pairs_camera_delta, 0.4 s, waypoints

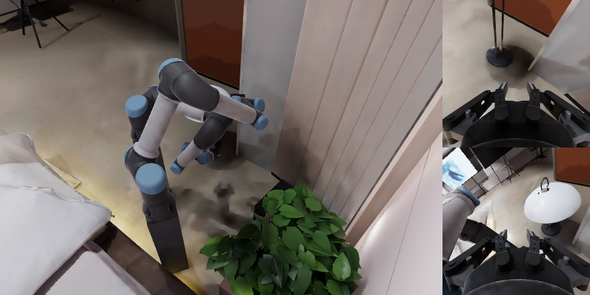R -6 -208 1622, -68 0 73, 73 -7 68, 46. L -50 56 1967, 20 -4 98, 97 -13 -21, 46. Camera 1660, 0 -70 -72

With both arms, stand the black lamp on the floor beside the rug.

R: position x=-35 y=-111 z=+128 rotation rx=-4.0 ry=+2.3 rz=+1.9 | L: position x=-38 y=-46 z=+127 rotation rx=+11.8 ry=-5.2 rz=+4.0 grip=-1
